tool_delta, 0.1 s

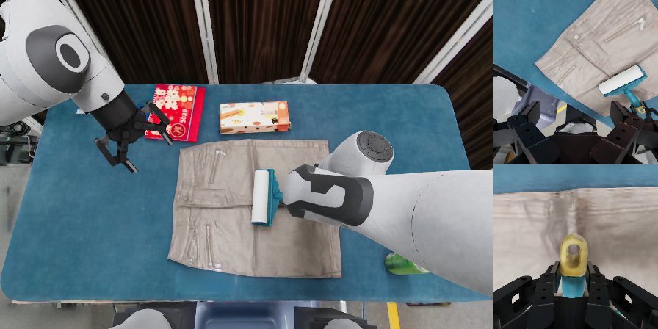R 181 786 217, -14 99 0, -6 -1 -100, 30. L -204 584 252, 36 85 -38, 72 0 69, 85. Camera 858, 1 93 37, 100 -1 0

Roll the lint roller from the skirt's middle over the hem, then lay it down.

R545499497501503496471 L499500499500500500501
